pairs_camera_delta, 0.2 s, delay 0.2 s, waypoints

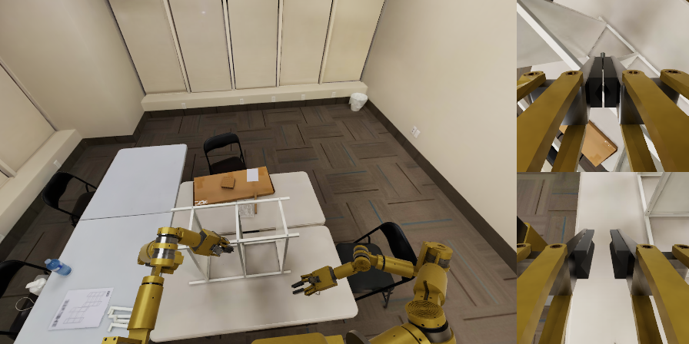R 190 603 1103, -70 55 47, -9 -71 70, 17. L -129 345 960, 39 43 82, -61 79 -13, 1. Camera 1480, -2 -71 -71

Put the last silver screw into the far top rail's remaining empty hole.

R: position x=+0 y=+1 z=+0 rotation rx=+0.2 ry=-0.2 rz=-0.3 grip=+1 | L: position x=-70 y=-86 z=+29 rotation rx=+11.5 ry=-0.6 rz=+13.0 grip=-1
